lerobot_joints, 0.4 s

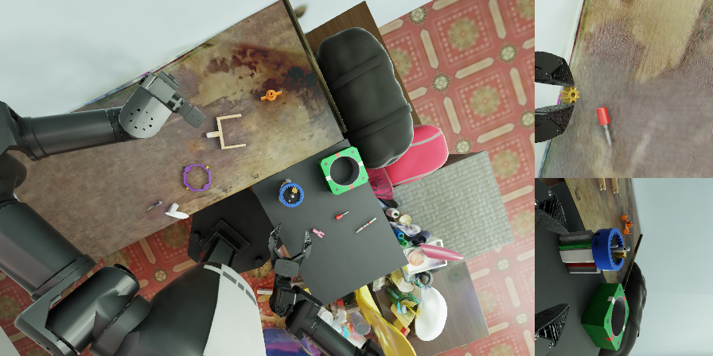R joints 124 -123 -50 -130 -31 -24 -68, 295 -56 78, 85 46 -25, 48 -88 0, 85. L joints -128 82 -157 -112 -22 42 -70, 357 585 46, 0 48 -88, -100 0 0, 21. Camera 416 173 819, -8 -7 -99, 66 -75 0
{"right_j1.pos": 124.0, "right_j2.pos": -123.3, "right_j3.pos": -49.7, "right_j4.pos": -130.4, "right_j5.pos": -30.8, "right_j6.pos": -24.0, "right_j7.pos": -67.9, "right_grip.pos": 92, "left_j1.pos": -127.8, "left_j2.pos": 82.1, "left_j3.pos": -156.7, "left_j4.pos": -112.3, "left_j5.pos": -22.4, "left_j6.pos": 41.8, "left_j7.pos": -70.3, "left_grip.pos": 23}

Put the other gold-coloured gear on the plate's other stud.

{"right_j1.pos": 124.0, "right_j2.pos": -123.3, "right_j3.pos": -49.7, "right_j4.pos": -130.4, "right_j5.pos": -30.8, "right_j6.pos": -24.0, "right_j7.pos": -67.9, "right_grip.pos": 92, "left_j1.pos": -130.9, "left_j2.pos": 86.5, "left_j3.pos": -155.2, "left_j4.pos": -115.2, "left_j5.pos": -21.7, "left_j6.pos": 41.6, "left_j7.pos": -72.1, "left_grip.pos": 0}
